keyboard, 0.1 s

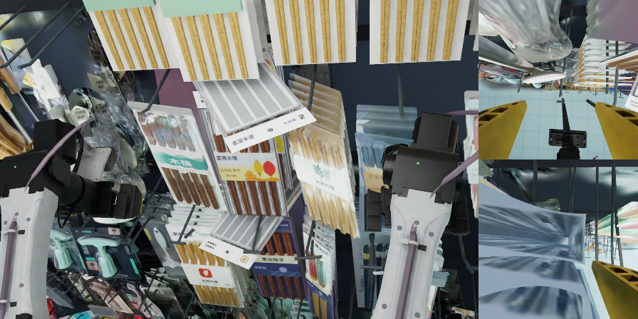R 168 645 501, 6 90 44, 99 1 -17, 94. L -369 631 606, 8 87 49, 98 1 -17, 94. Camera 1743, -12 67 73, 98 18 0

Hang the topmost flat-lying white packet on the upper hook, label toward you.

R> a11 r3 s2 i2 j1 x40
